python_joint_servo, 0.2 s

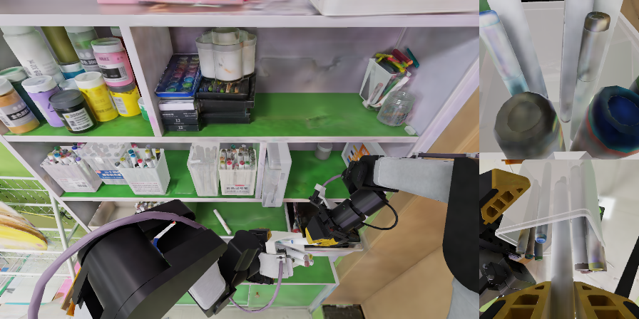R joints -6 118 78 -65 -33 -18, 324 -181 84, -16 57 -80, 7 -81 -59, 14. L joints -42 130 43 54 6 53, 333 -81 -2, 55 -63 -54, -76 -12 -64, 76. Camera 61 3 605, 73 1 -68, 1 -100 0
right.servo_j([-0.107, 2.064, 1.360, -1.131, -0.576, -0.306])
right.gripper.move(0.014)
left.servo_j([-0.741, 2.271, 0.745, 0.945, 0.096, 0.918])
left.gripper.move(0.076)

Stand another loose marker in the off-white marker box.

right.servo_j([-0.087, 2.105, 1.384, -1.097, -0.570, -0.227])
right.gripper.move(0.010)
left.gripper.move(0.034)
